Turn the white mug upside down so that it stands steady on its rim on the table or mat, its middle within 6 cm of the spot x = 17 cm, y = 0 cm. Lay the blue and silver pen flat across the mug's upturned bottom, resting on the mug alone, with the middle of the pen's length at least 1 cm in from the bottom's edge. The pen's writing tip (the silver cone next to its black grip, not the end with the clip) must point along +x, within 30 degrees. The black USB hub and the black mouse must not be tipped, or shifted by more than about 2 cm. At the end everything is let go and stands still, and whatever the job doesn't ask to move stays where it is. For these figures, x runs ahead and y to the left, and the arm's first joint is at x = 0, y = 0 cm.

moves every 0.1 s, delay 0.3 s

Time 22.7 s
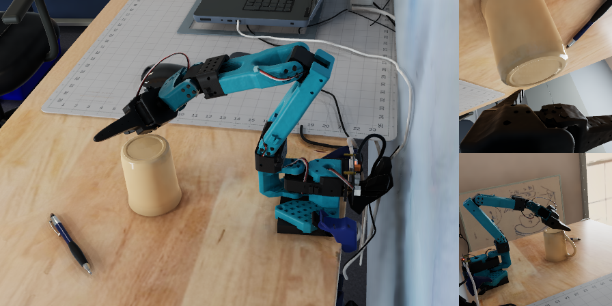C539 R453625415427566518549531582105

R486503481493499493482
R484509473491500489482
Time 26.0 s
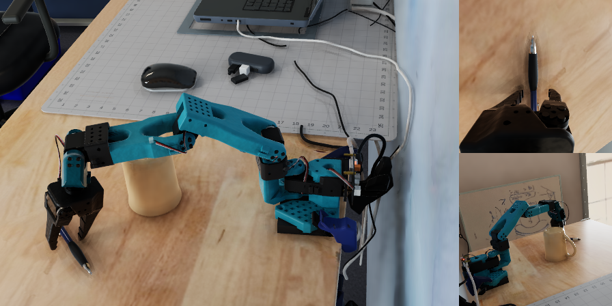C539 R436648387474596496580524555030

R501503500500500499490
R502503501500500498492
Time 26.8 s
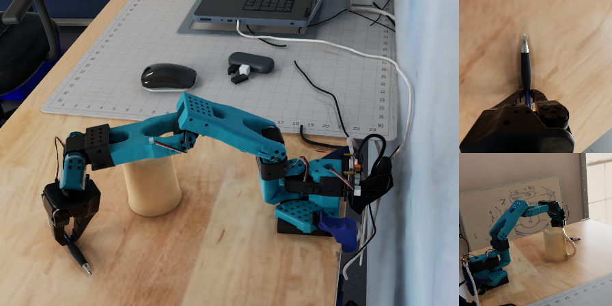C539 R435648386470595495579527555008

R497470500499500507492
R499490500
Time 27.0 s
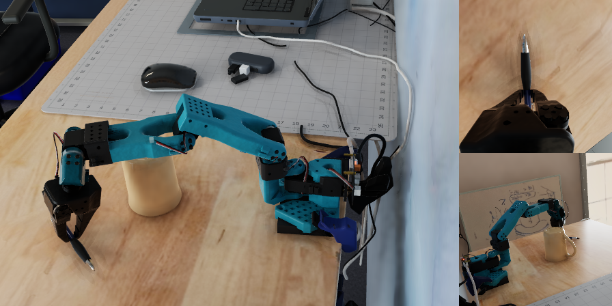C539 R436645386473596495580525555008

R499497500
R499497500
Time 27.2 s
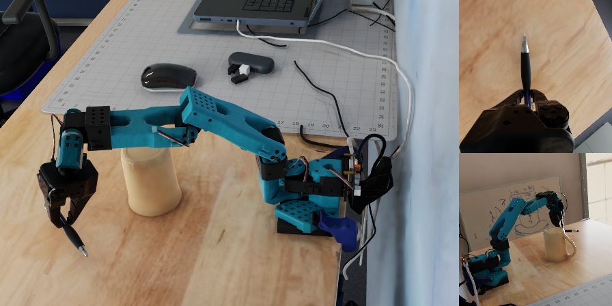C539 R435638386467594494578530555008

R498497500
R499497500
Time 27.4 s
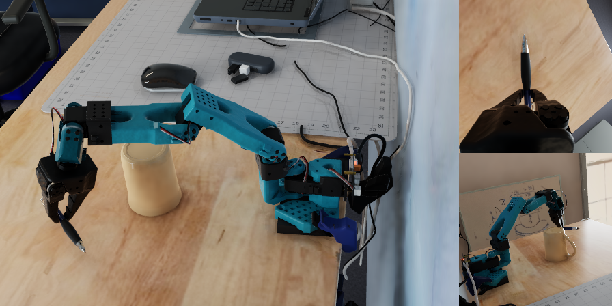C539 R435637386466594494578531555008

hold
hold
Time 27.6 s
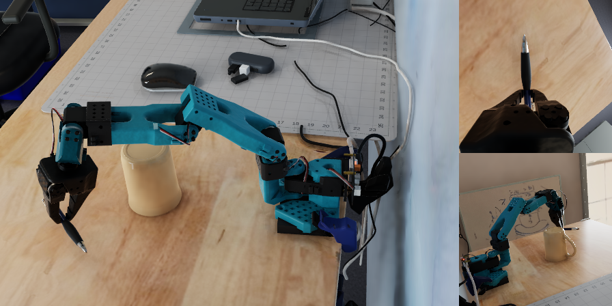C539 R435637386467594495578530555008

R505490511499508500492
R509481522497516499492
R510482524496519499492
R511487520496519498492
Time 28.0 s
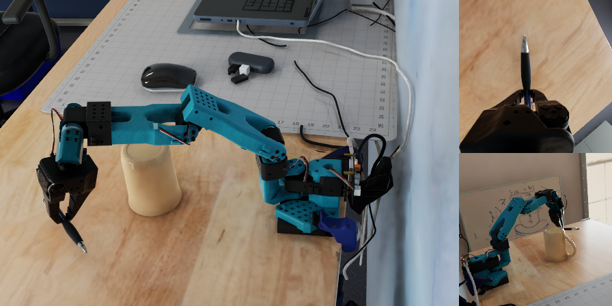C539 R436636386468594495579530554008

R511488517496519497492
R510488517496519498492
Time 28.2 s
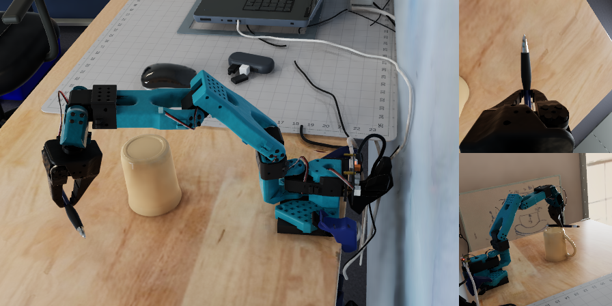C539 R438632390466594496584532543008

R511489515496519498492
R512489515496519498492
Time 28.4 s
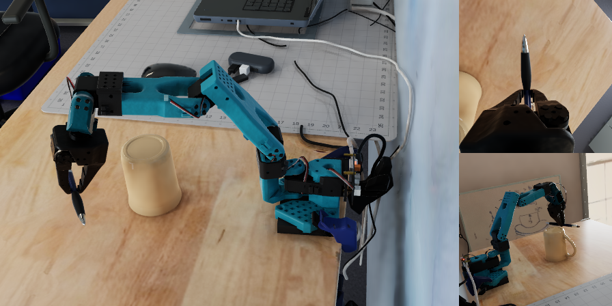C539 R440629394467595497590532530008

R512490514496519498492
R512491513496519498492
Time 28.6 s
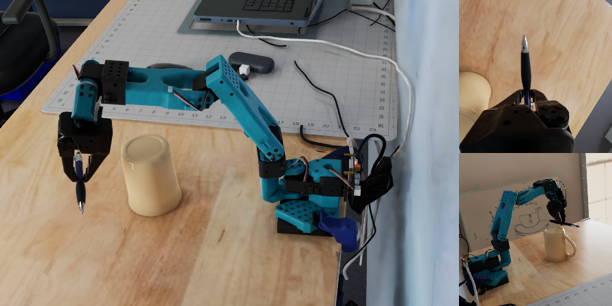C539 R441627397468595499593532517008

R512491512496519498492
R512492512496519498492
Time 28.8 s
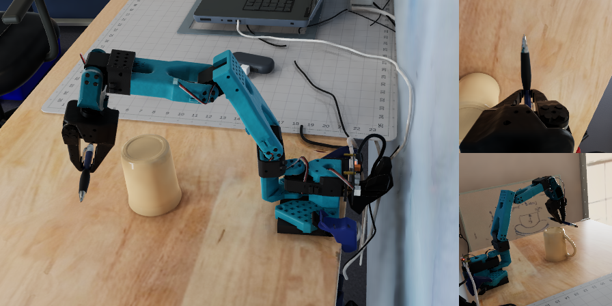C539 R444624399469595500595531503008

R512493511496519498492
R513493509496519498492
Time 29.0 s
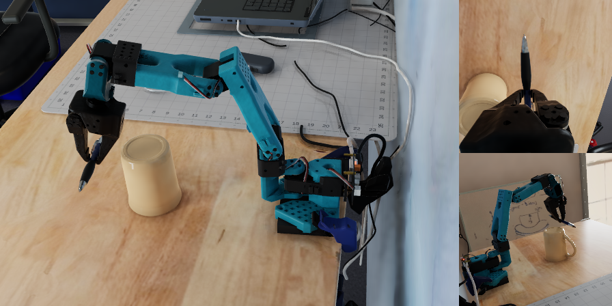C539 R446623402471596501595529489008

R513494508496519498492
R512495508496519499492
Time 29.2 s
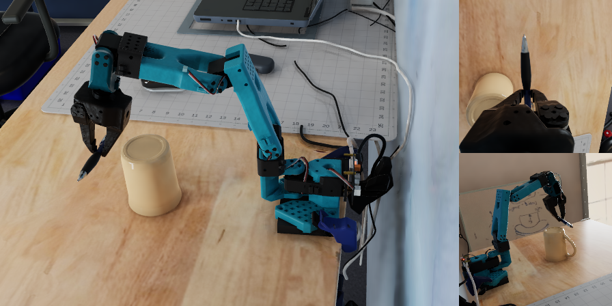C539 R448621404472596502593528475008

R512496508496520499492
R512496507496519500492
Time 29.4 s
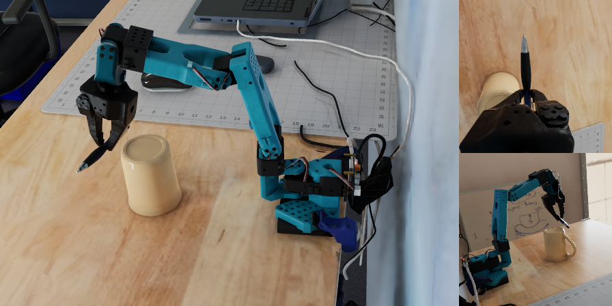C539 R451619405473596502589526462008

R512497506496519500492
R512498505496519500492
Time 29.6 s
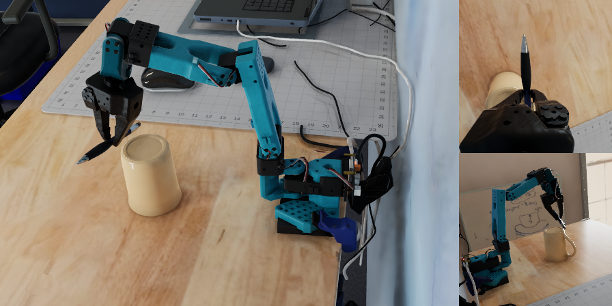C539 R453618407474596503583524449008

R511499505496519499492
R510499505496519499492
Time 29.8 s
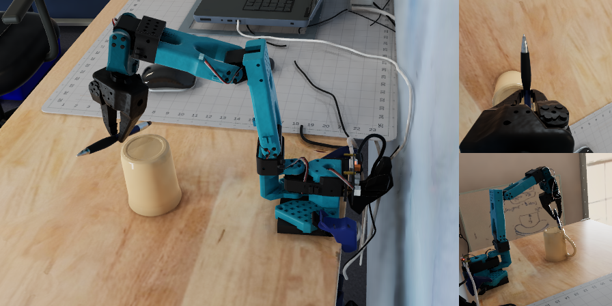C539 R454618408474597503577523440008

R510501504496519499492
R510502504496519499492
